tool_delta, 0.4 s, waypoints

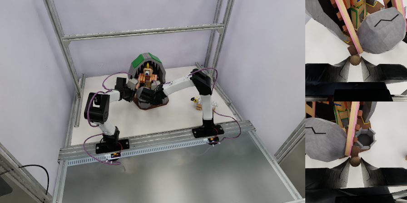R 18 899 962, 0 53 85, 100 -6 4, 33. L -154 892 989, 37 58 72, 83 15 -54, 32. Camera 999, 0 69 73, 100 0 0

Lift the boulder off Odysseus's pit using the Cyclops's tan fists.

R510487489507496508467 L509515496492500499468
